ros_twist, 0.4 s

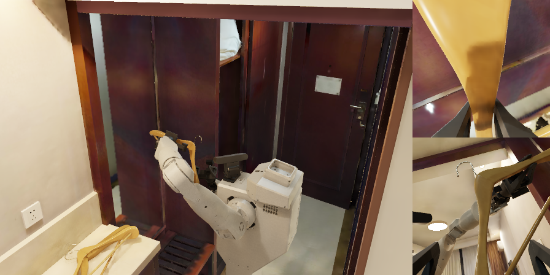R 358 -161 190, 7 55 83, 96 17 -20, 89. L 500 -70 382, 32 -91 -26, 21 34 -92, 23. Base. Head -43 18. Camera -534 1448 1196, 43 -81 -40, -88 -47 0

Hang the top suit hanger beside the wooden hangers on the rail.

right_twist: {linear: {x: 0.007, y: 0.014, z: -0.007}, angular: {x: 0.00, y: 0.02, z: 0.04}}
right_gripper: {position: 0.090}
left_twist: {linear: {x: 0.001, y: 0.001, z: 0.002}, angular: {x: 0.00, y: 0.00, z: 0.00}}
left_gripper: {position: 0.000}
cmd_vel: {linear: {x: 0.000, y: 0.000}, angular: {z: 0.000}}
head: {pan: 0.00, tilt: 0.00}
